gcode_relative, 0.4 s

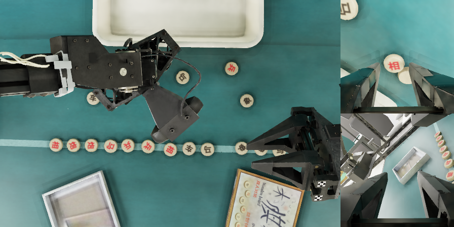R -29 -127 139, -9 100 -1, 71 6 -71, 32. L 113 61 23, 15 -1 -99, -66 74 -11, 30. Camera -10 2 863, 5 1 -100, 2 -100 -1

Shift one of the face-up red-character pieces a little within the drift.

T1 G91 G1 X0.0 Y-0.2 Z-0.3 A0.0 B0.0 C0.0 S31.6
T2 G91 G1 X1.5 Y0.4 Z-9.9 A0.2 B0.0 C0.4 S29.3
